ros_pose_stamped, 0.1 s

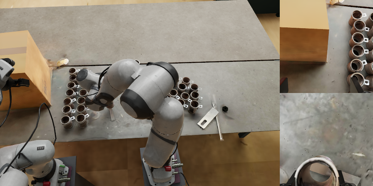R 372 -39 116, 14 -24 -96, -87 -50 0, 55. L 346 370 383, 46 1 -89, 3 -100 1, 88. Camera -279 -165 1193, 53 -6 -84, -12 -99 0
right_pose: {position: {x: 0.3717, y: -0.0394, z: 0.1158}, orientation: {x: 0.857, y: -0.497, z: 0.119, w: 0.068}}
right_gripper: {position: 0.0551}
left_pose: {position: {x: 0.3463, y: 0.3699, z: 0.3828}, orientation: {x: -0.971, y: -0.014, z: -0.238, w: 0.001}}
left_gripper: {position: 0.0884}

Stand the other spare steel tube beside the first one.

right_pose: {position: {x: 0.3635, y: -0.0393, z: 0.1300}, orientation: {x: 0.860, y: -0.493, z: 0.113, w: 0.064}}
right_gripper: {position: 0.0153}
